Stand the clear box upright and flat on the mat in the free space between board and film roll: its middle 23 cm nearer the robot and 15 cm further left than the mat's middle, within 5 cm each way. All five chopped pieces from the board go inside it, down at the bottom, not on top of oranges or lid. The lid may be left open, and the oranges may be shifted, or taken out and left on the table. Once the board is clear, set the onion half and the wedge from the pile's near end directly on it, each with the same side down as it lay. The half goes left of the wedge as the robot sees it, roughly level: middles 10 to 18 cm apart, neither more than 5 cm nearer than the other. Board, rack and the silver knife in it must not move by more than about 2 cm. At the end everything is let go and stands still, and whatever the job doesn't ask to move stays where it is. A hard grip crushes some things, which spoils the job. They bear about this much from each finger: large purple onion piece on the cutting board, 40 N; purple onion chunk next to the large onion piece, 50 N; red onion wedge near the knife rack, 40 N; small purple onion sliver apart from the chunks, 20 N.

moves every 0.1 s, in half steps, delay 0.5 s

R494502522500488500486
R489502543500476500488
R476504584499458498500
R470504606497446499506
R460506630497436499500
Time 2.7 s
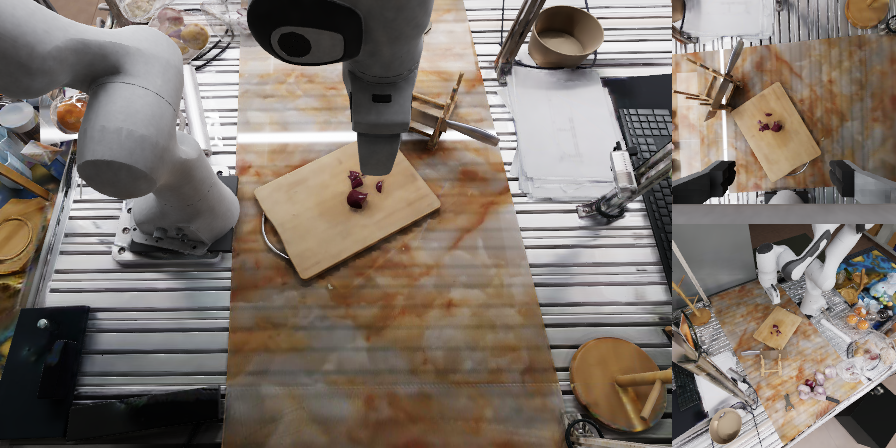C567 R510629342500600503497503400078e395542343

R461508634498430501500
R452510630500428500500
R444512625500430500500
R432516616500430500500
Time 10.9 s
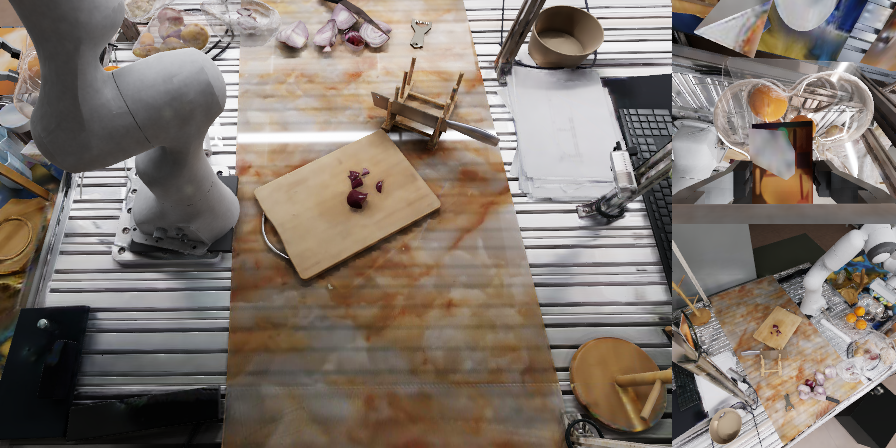C567 R338662408573567512480505598049e393554382

R500500500500500500529
R499500498500500500521
hold
hold
hold
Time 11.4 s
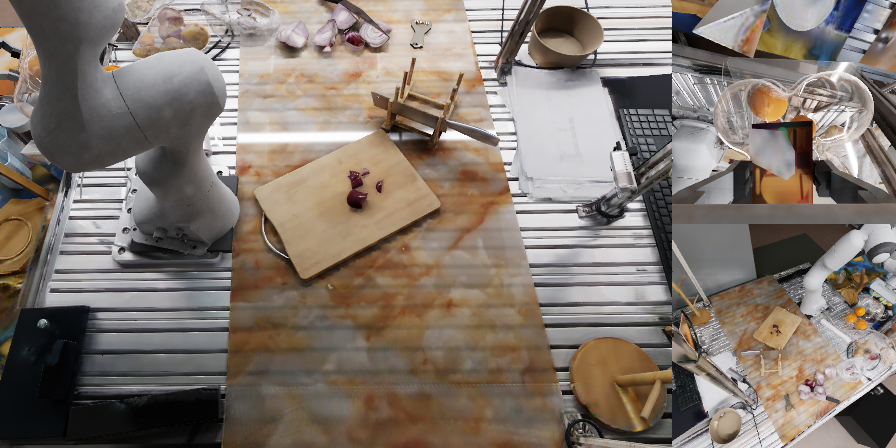C567 R338662408573567512479505598057e393554382

hold
R489486497
R476472495499502503500
R484446493498502517500
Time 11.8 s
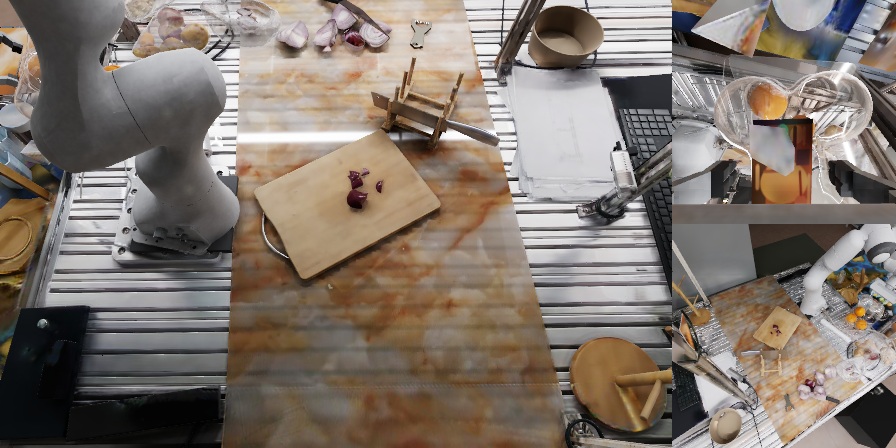C567 R338662408573568512479505598078e393553381

R502432495498504529500
R539418496497506548500
R552420494495506556500
R545448498497502540500
R564472501495500540500
R581488505489500550500
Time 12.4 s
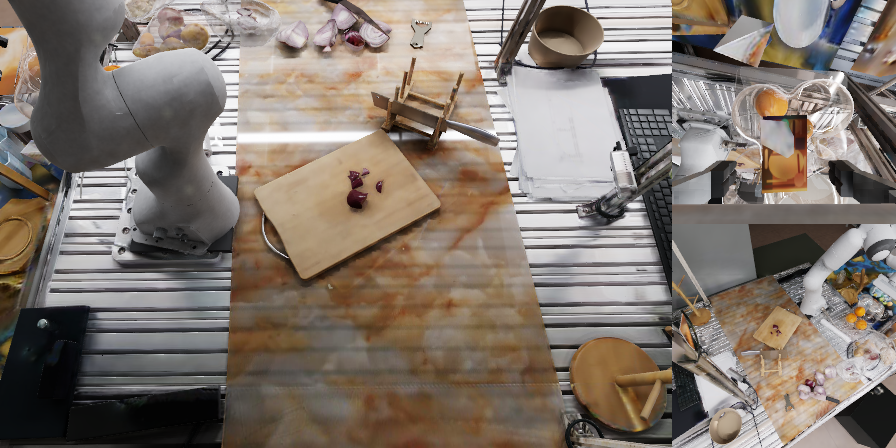C567 R335653407565575510481503598078e398548372

R630490528491502562500
R637496515492500559500
R591532506490498552500
R565546514492498543500
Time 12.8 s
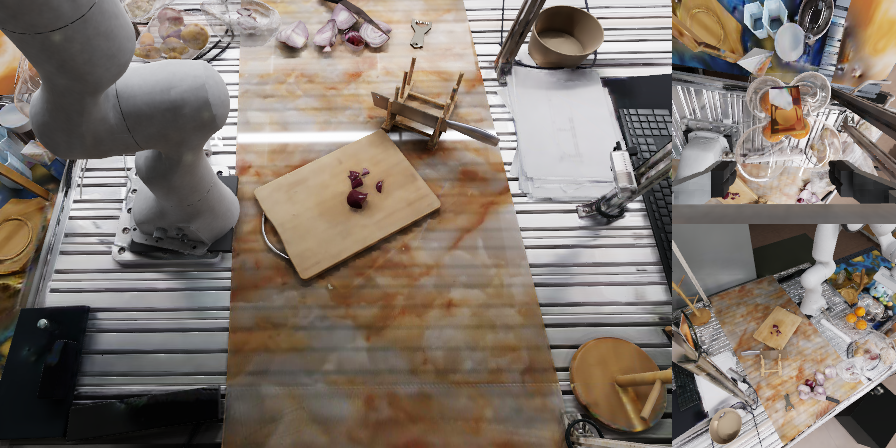C567 R343640405539592506483501598078e415537342

R528570505495498532500
R506584499495498528500
R486574496497498520500
R479550500497500515500
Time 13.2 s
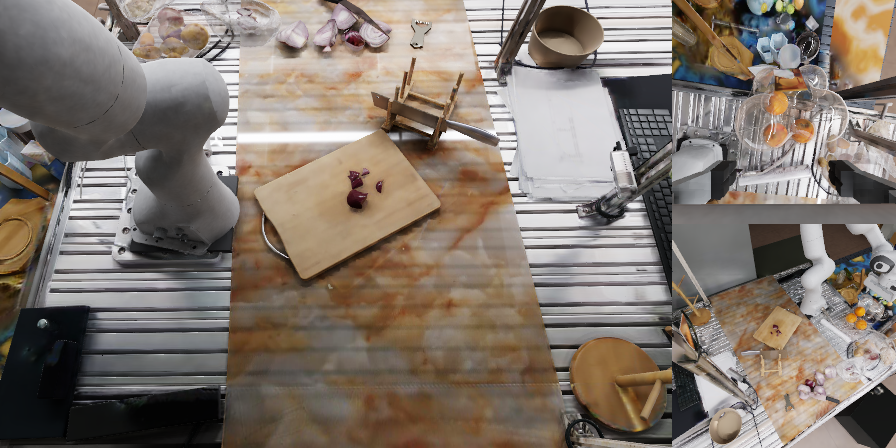C567 R368640410497600499484500599078e425538321

R464508497499500507500
R457488492
R435462491501500493500
R425450485500500488500
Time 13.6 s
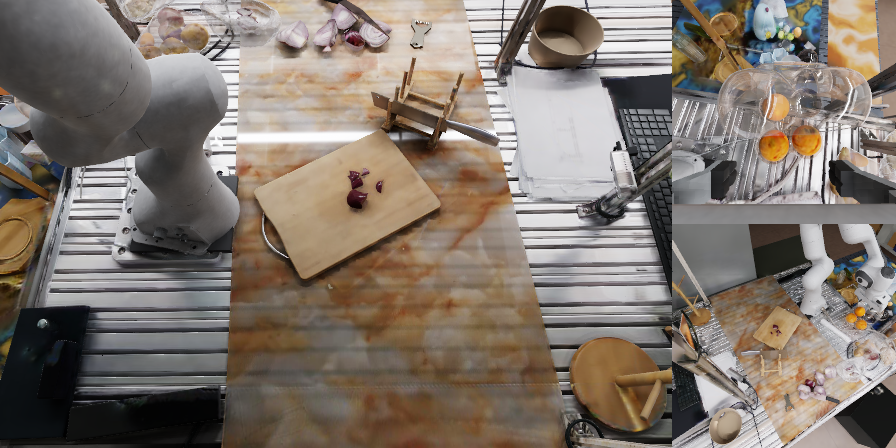C567 R371655411477597496483501599078e428536327

R413446484502500487500
R412454485502500487500
R408468487502500487500
R402476489500500488500
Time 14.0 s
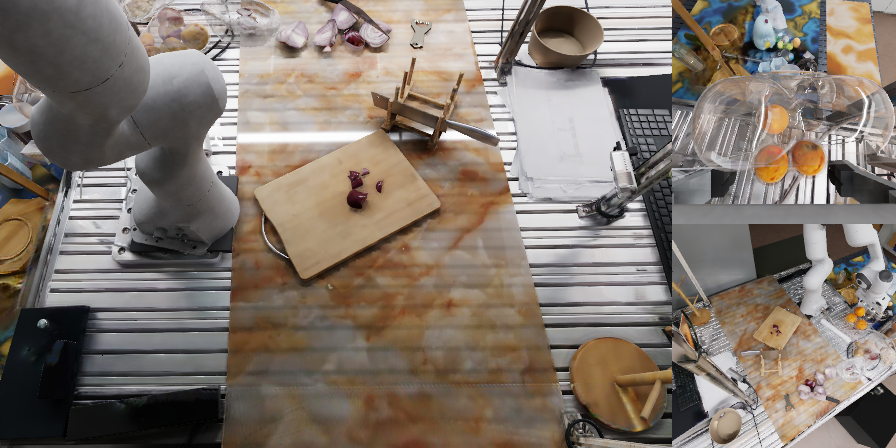C567 R362654410475597495483500599078e426536333

R401488487500500488500
R401496487502500487500
R398506486502500487500
R398514486502500487500
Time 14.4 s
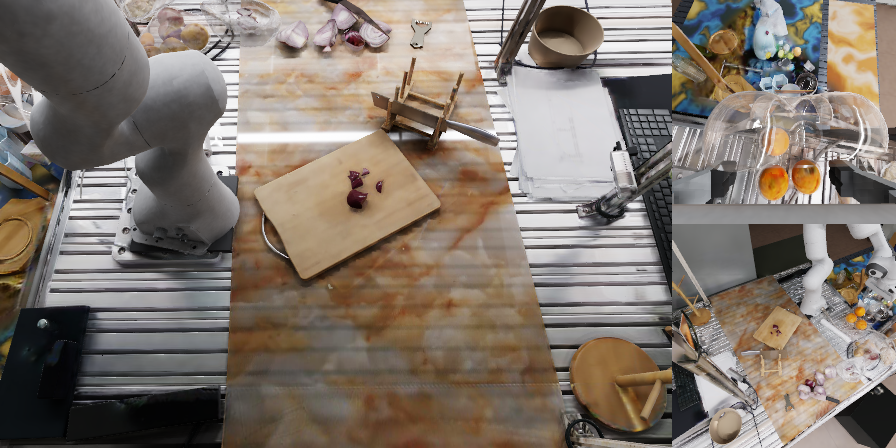C567 R343643406483598497483500599078e422536333

R413522492500500488500
R425524494501502490500
R437524494502502492500
R437524490502500492500
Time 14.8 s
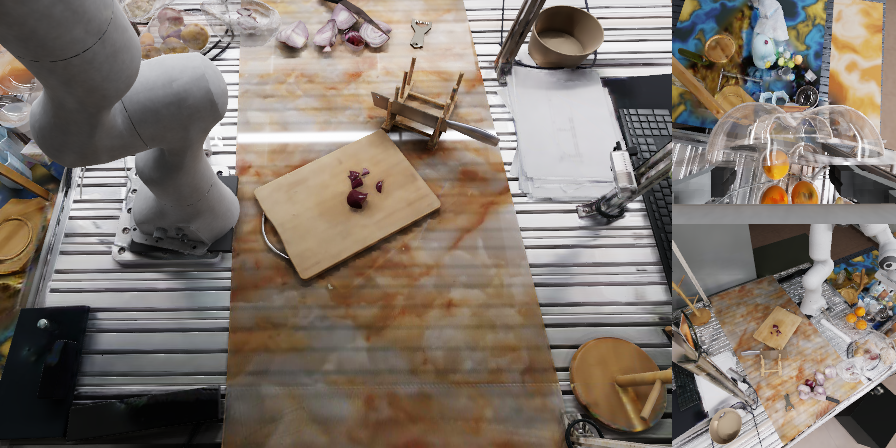C567 R323642402490600498483500599078e414536344

R472518495
R506512506
R567512517
R600516515
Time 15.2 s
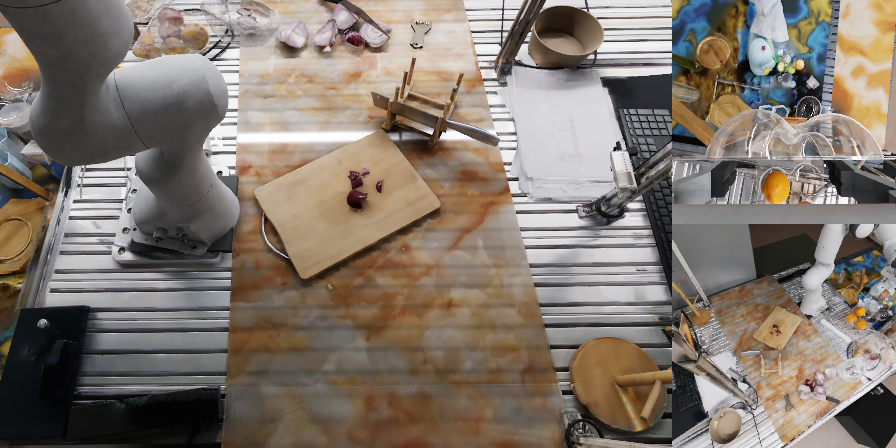C567 R306646400497600499484500599078e407539360

R634522519
R640522520
R640522520
R639522523
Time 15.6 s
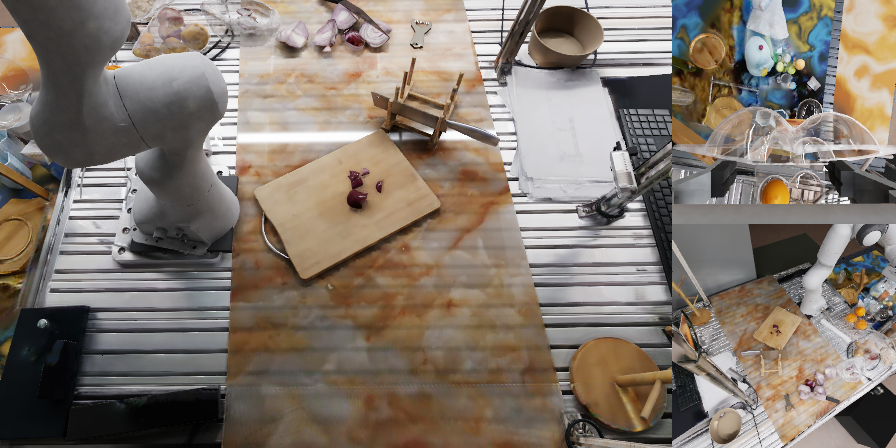C567 R306649400500600499484501599078e405541362

R632526527
R625532531
R582550548
R543564565
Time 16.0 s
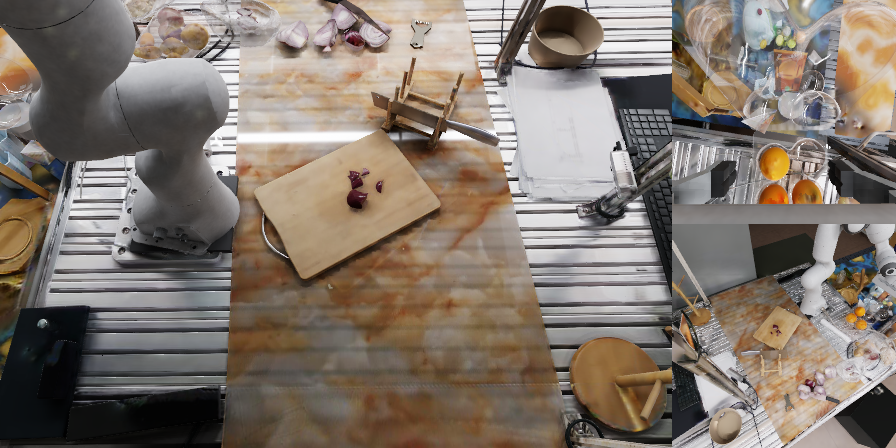C567 R335654405500600499484501599078e413537348

R498580582
R480588591
R476568571
R483546548
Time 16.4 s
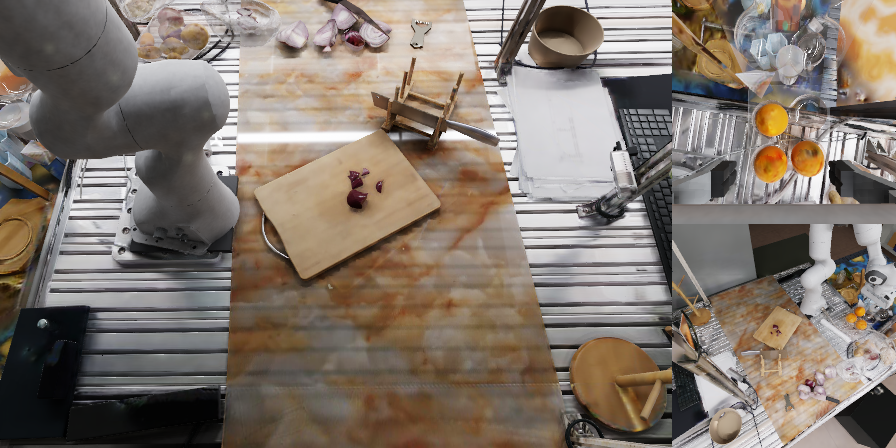C567 R360660412499600500484500599078e416537345

R495512519
R495500503
hold
hold
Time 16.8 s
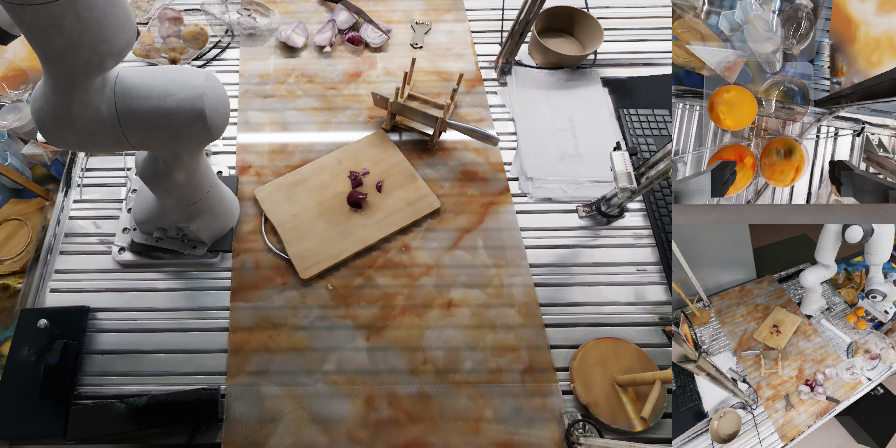C567 R358677428499600499484501599078e415540369

hold
R489520497
R478538494501502497500
R473556492
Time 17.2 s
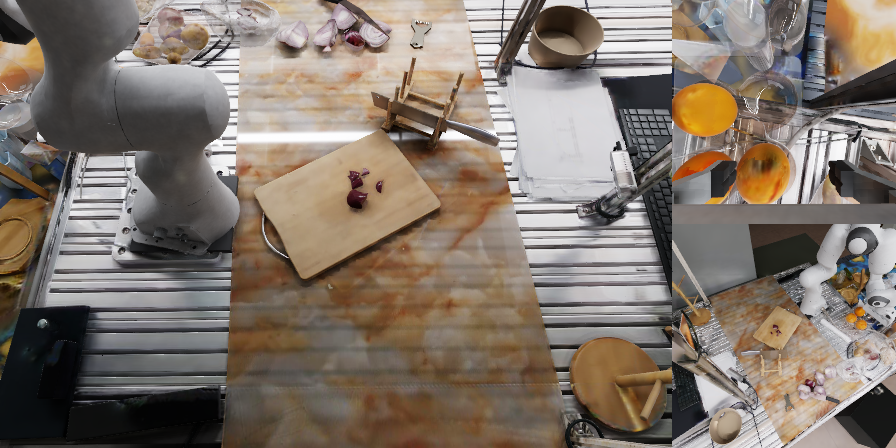C567 R357679430499600499484500599078e414544378

R480556497
R494546501
R499540503
R498532501
R497526502
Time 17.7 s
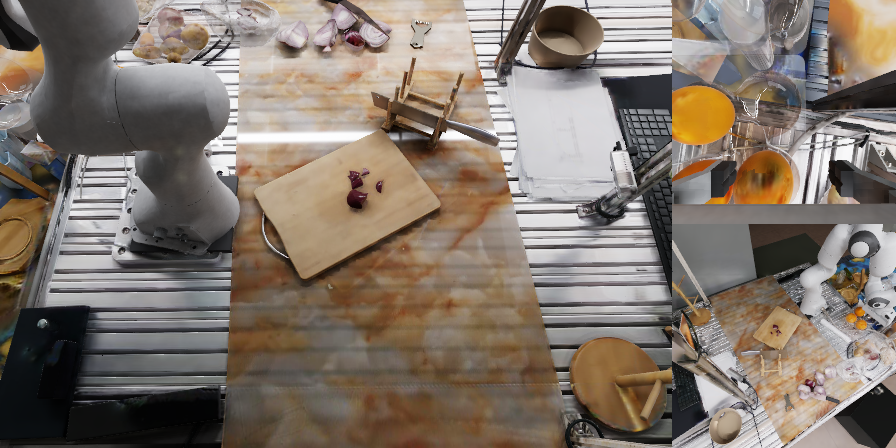C567 R354685429501600499485501599078e412546382

R497514502500502500460
R498504501500502500460
R498500501500500500460
R499500498500500500460
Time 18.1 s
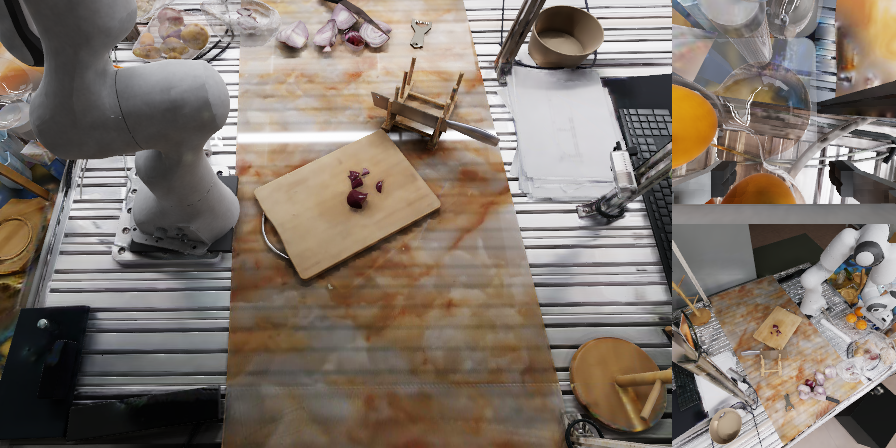C567 R354693429501600499485501599078e409551389

R499500498500500500460
R499500498500500500460
hold
hold
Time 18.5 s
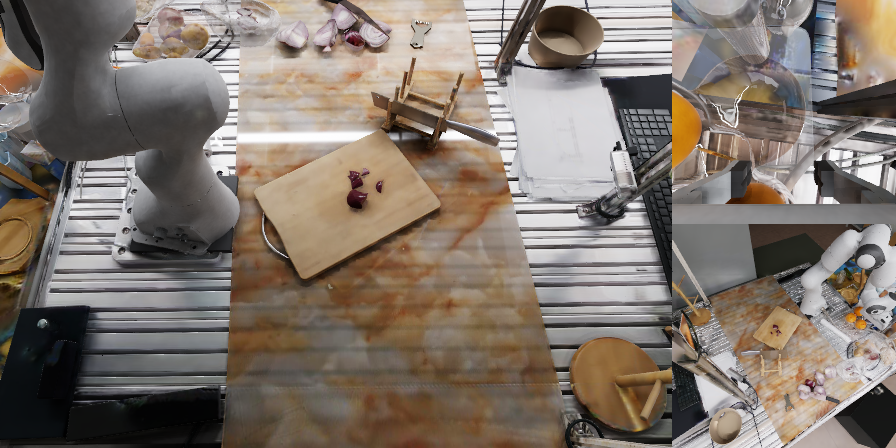C567 R353695429500600500486500599052e408553391

R499486498
R499470498497500499490
R500446500
R503434505496500500490
R509438500
R513444495496500500490
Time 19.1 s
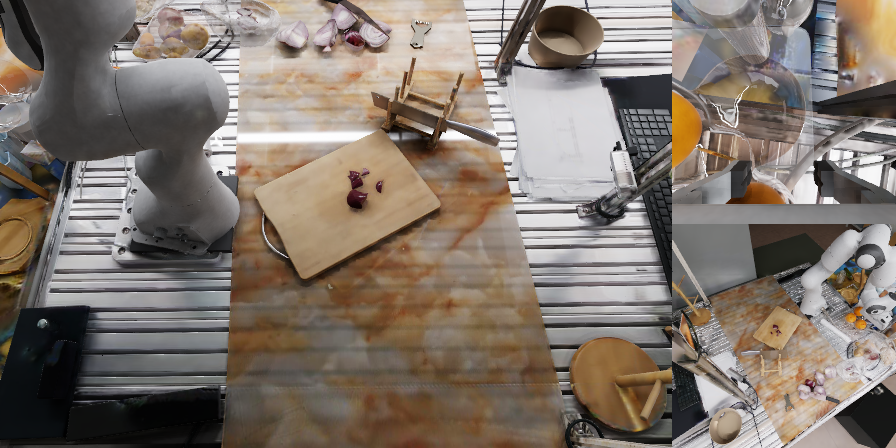C567 R353695429500600500485501599052e409552389

R513456495
R511464496
R506482499
R503494501
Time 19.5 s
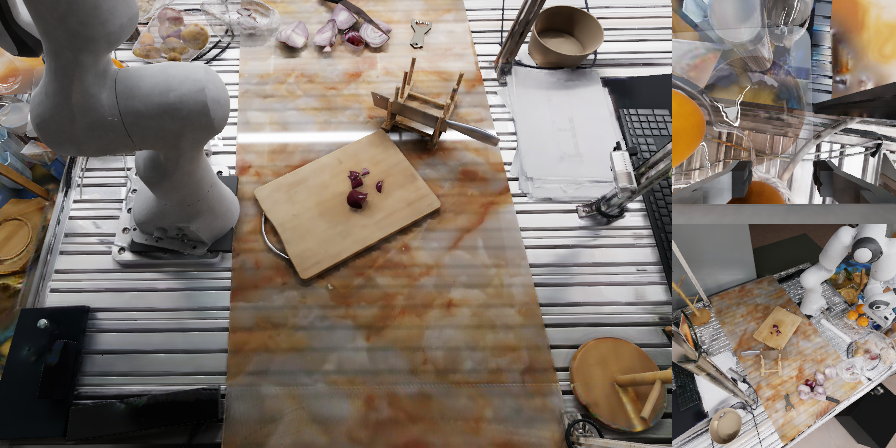C567 R354684429501600497486503599051e412547383

R499498503
R498498505
R498496505
R498496505
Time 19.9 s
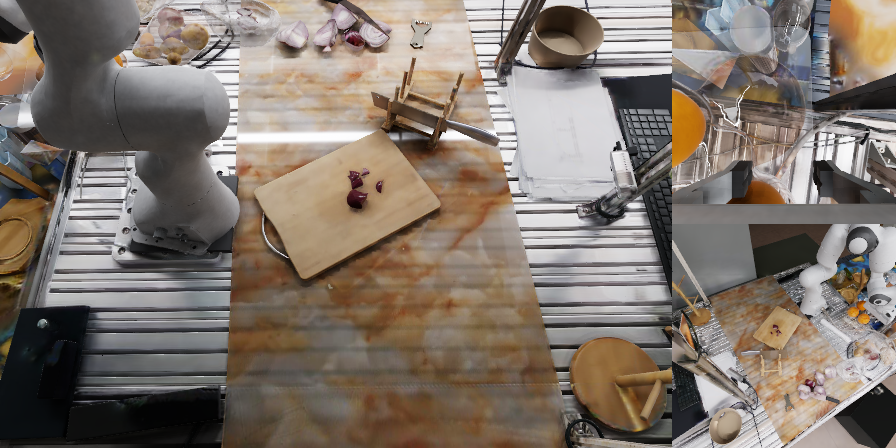C567 R356677427501600496486504599051e415543376

R499498503
hold
hold
R516498500
R532496500500504500490
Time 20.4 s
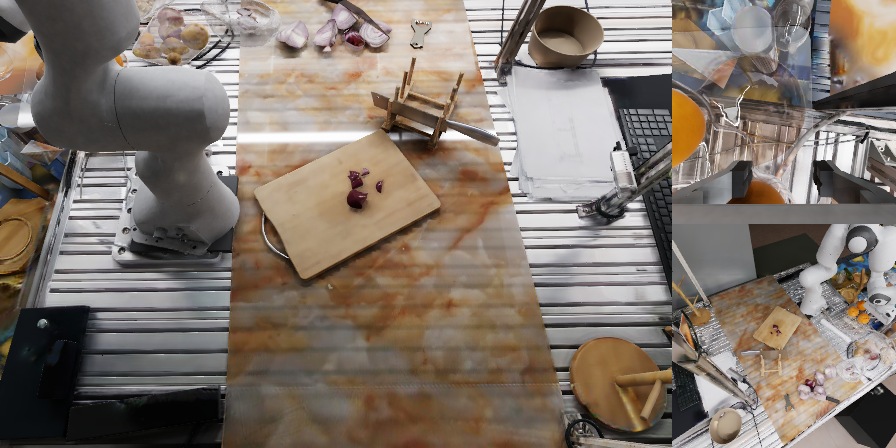C567 R356677428501600497486504599051e415542375

R559494499500506500490
R571492497500508500490
R587492495500508500490
R594492496503508501490
R601494496503506501490
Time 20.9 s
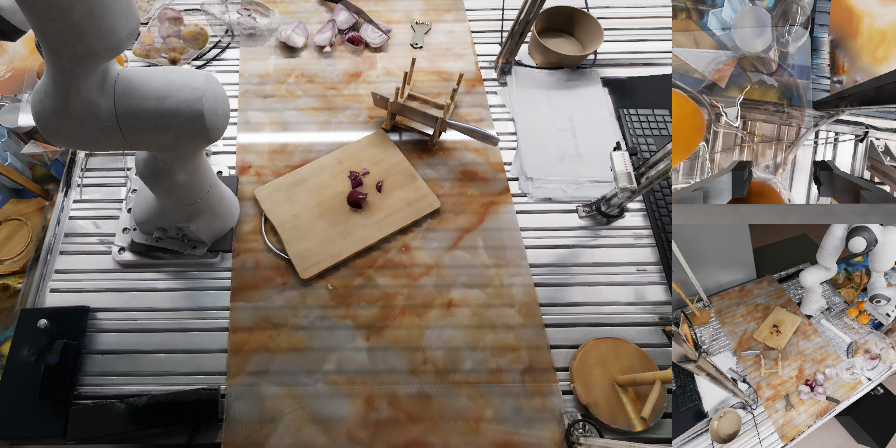C567 R359677428501600496487504599051e416542374

R603496495502506499490
R611496497
R617496501
R623498498
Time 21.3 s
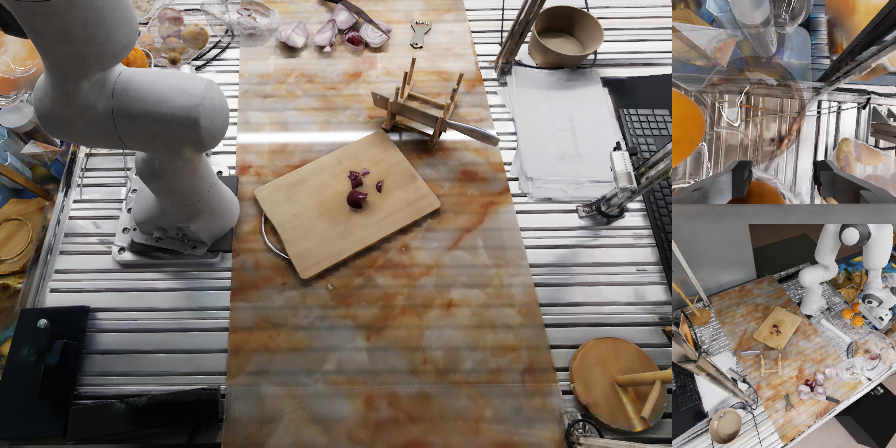C567 R376676427500600495493505600051e418539366

R621498499
R619498500
R619498500
R622500496
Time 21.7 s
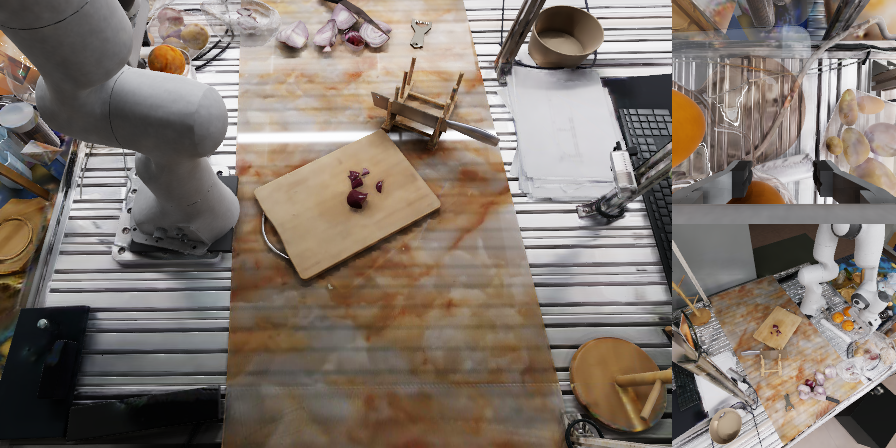C567 R398675427501600496496504600051e420537358

R622502493
R617504492
R611508493
R591512495
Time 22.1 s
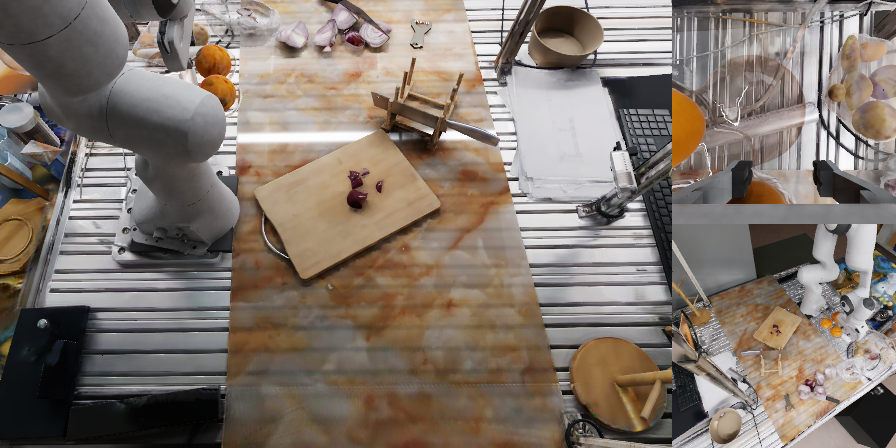C567 R423675427500600496496504600051e423536355

R576514496
R545520498
R529526498
R513536499
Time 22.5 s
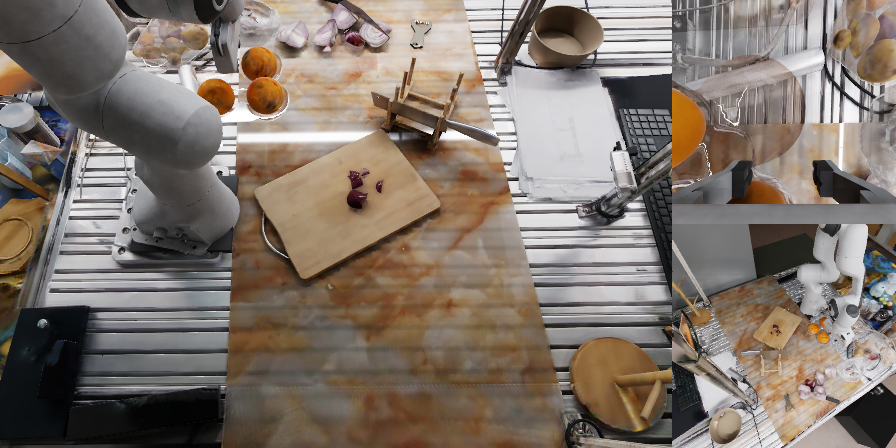C567 R448676425500600496496504600051e429536357

R512542500
R505546502
R503548501
R501538502
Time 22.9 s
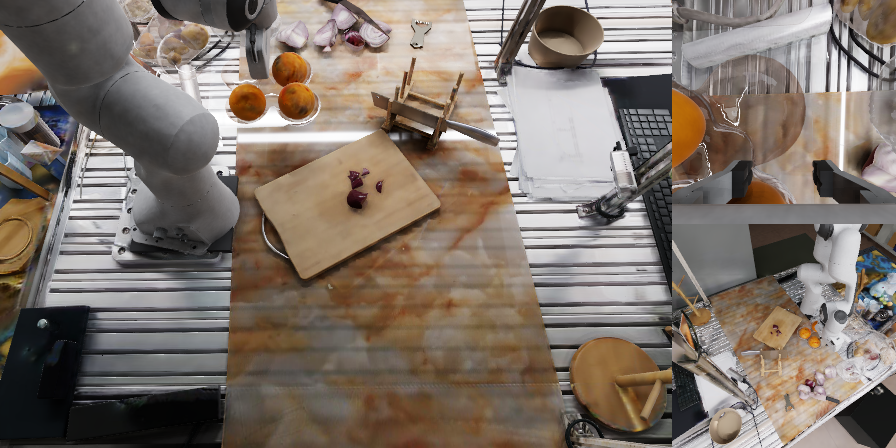C567 R459680424500600496496504600051e436538363

R501530502
R501518502
R500514500
R500508500
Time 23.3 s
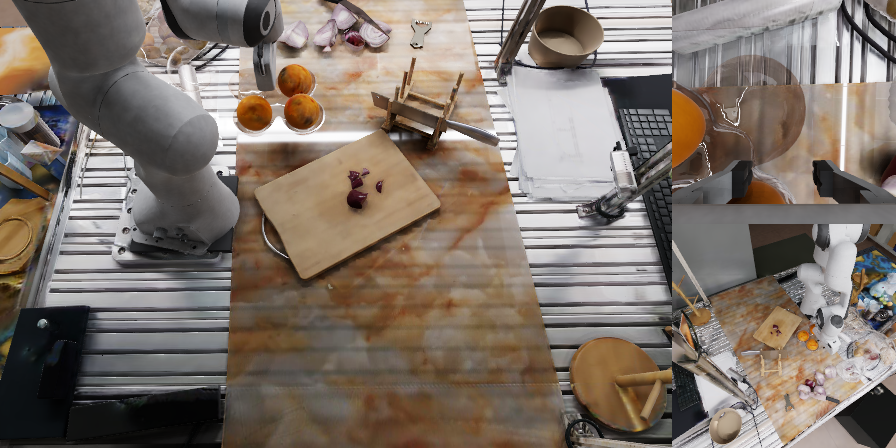C567 R460689424500600496496504600051e442541371

hold
hold
hold
R500502500500500500520
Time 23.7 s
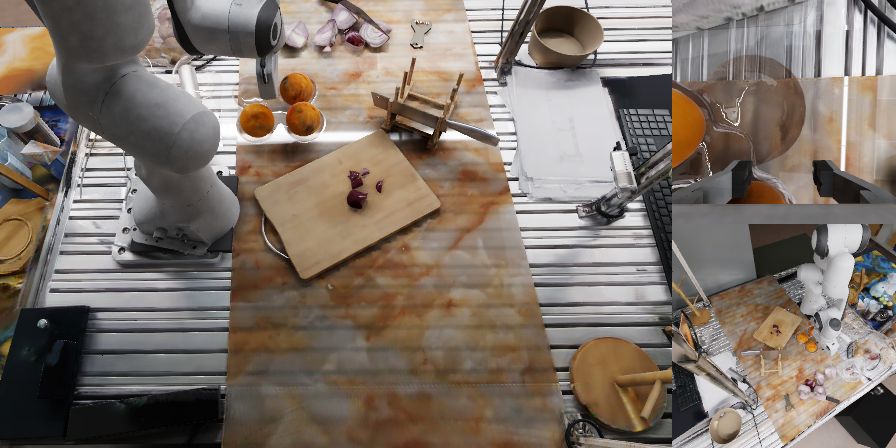C567 R460694424500600496496504600051e446544377

R500502500500500500520
R500502500500500500519
hold
hold
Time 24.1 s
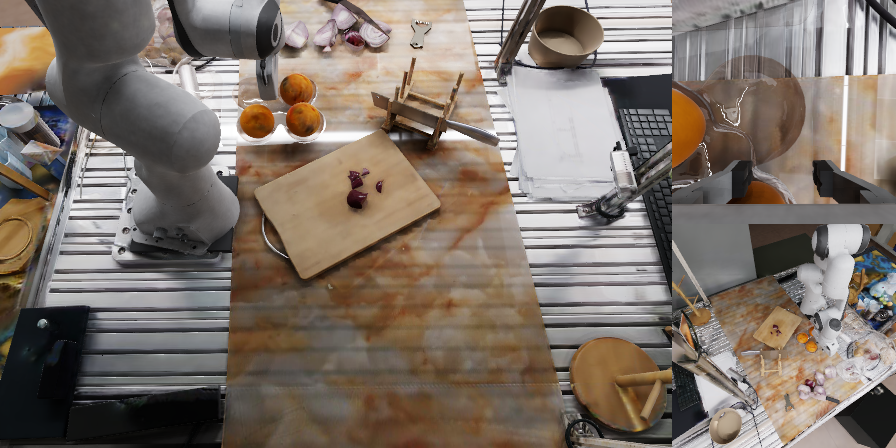C567 R460694424501600496496504600051e446544378

hold
hold
hold
hold
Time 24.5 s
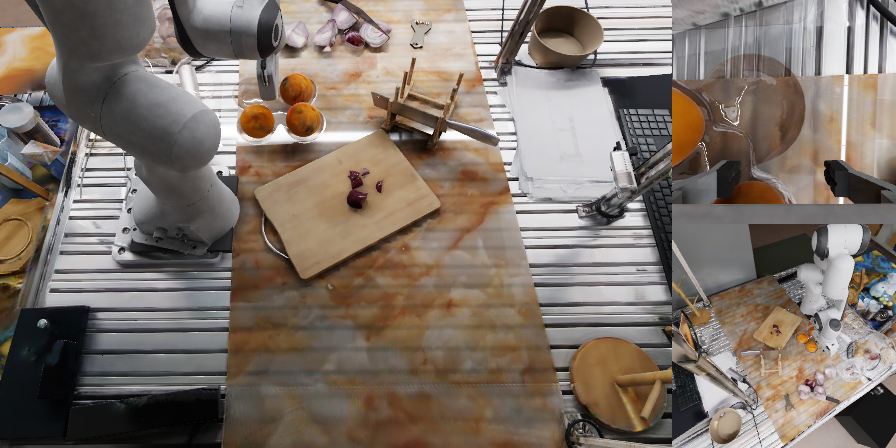C567 R460694424501600496496504600071e446545378

R499478498
R500456500503500501500
R501432497503502501500
R502428495504504503500
R508444486503518501475
R518458479503532501475
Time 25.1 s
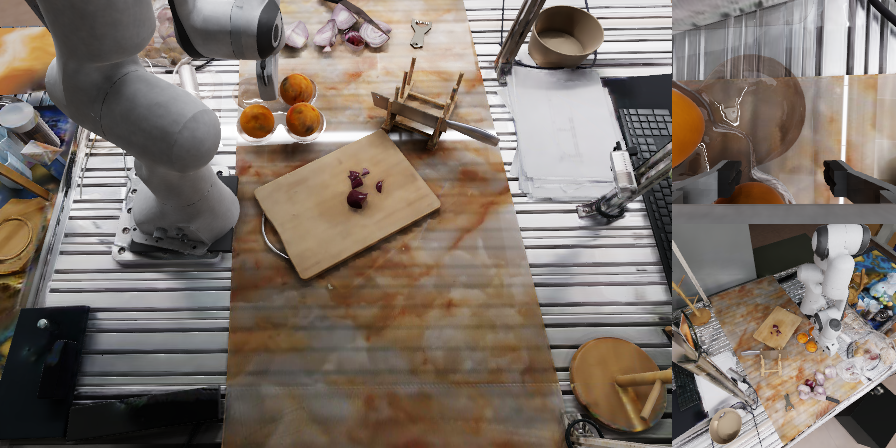C567 R460694424501600496496504600070e444543375

R540482452500566500488
R556494436501594502509
R565498424500606500500
R565496424500610500500
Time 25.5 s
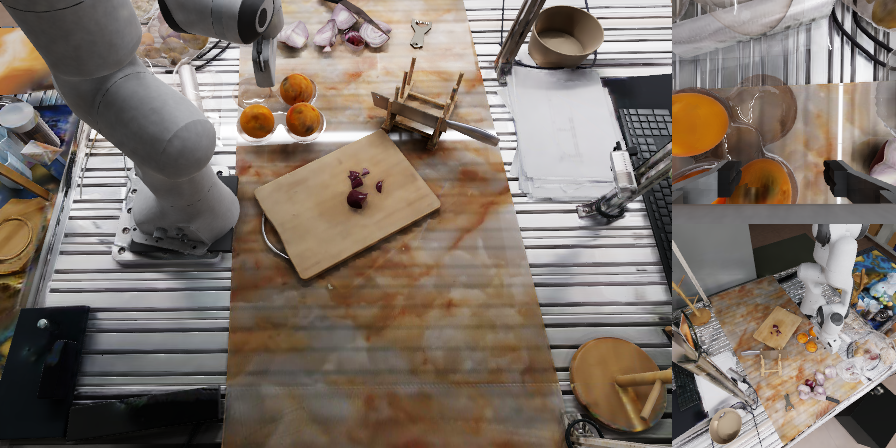C567 R461680424500600499503501600056e438538364

R561492425499612498500
R560494423500612500500
R559498421500612500500
R558500419500612500500
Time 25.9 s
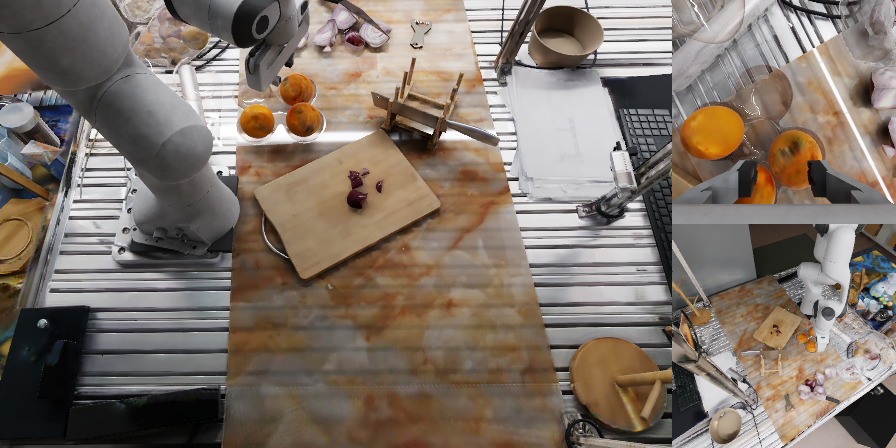C567 R472678412499600500562500578042e433536356

R554504417497610499500
R552506416499610498500
R549512415500612500500
R549518415500610500500
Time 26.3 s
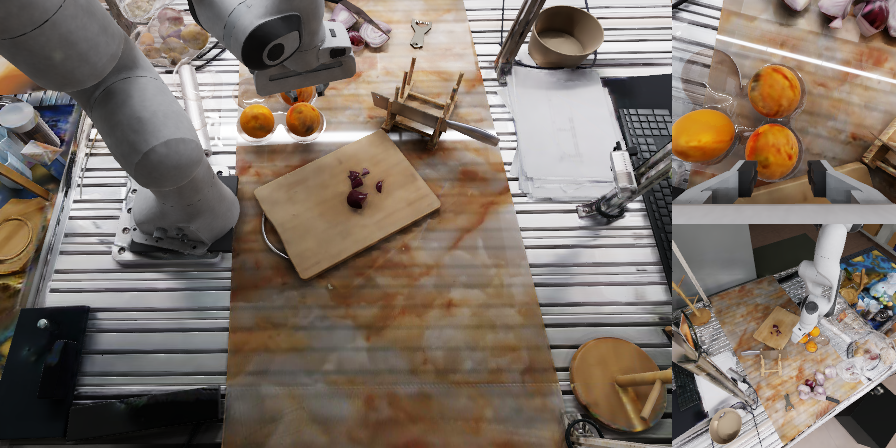C567 R485677395499600500600501504042e433535352

R546526415500610500500
R548528414500612500500
R540532420500602500500
R539530426500592500500
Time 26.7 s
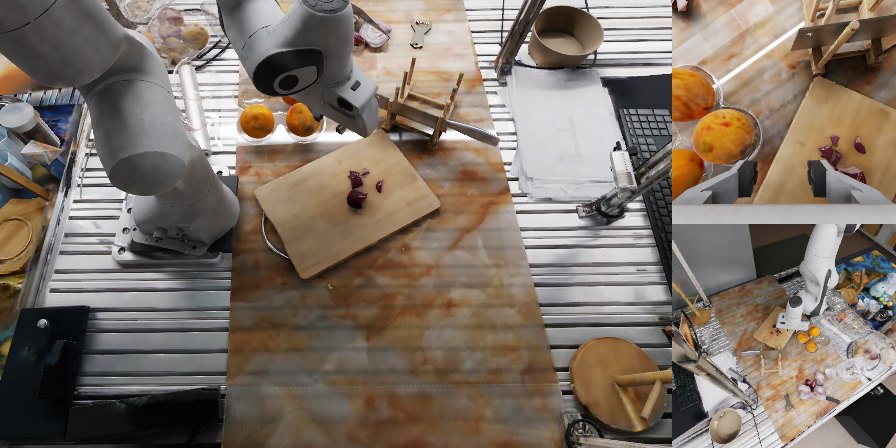C567 R496678377500600500568500427042e437536350

R526522449498566501500
R517516465498542501500
R508506489500520500500
hold
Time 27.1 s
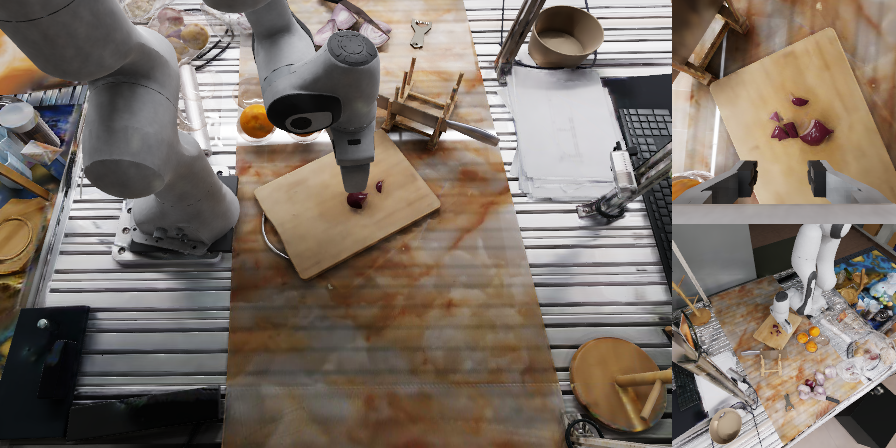C567 R505684359500600501492501400042e447537348

hold
hold
hold
hold
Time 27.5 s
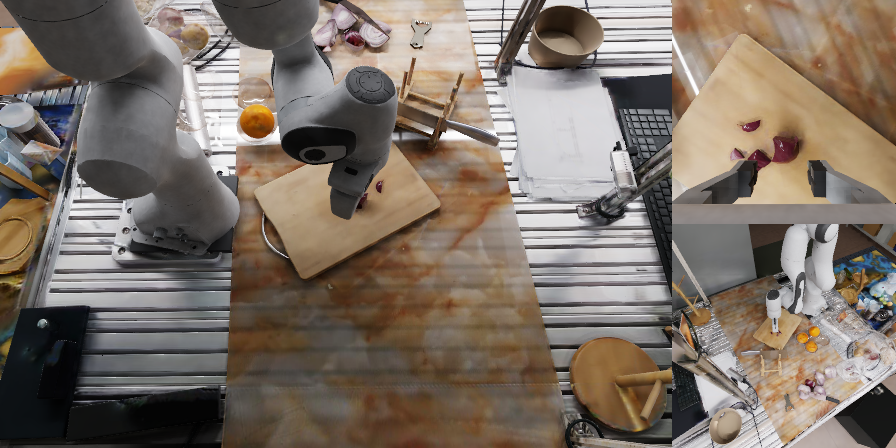C567 R509687351500600500457500410042e455539345

hold
hold
R503520498500496500500
R506542494500492500500
